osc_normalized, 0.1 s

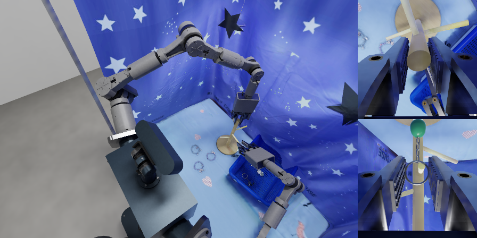R 481 20 169, 20 80 -56, -97 25 0, 22. L 501 105 268, 0 0 -100, 79 -62 0, 19. Camera -81 -212 1117, 32 48 -82, 83 -56 0

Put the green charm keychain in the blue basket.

[0.003, 0.000, 0.088, -0.002, -0.003, 0.006, 0.56, 0.000, 0.000, 0.000, 0.000, 0.000, 0.000, 0.68]
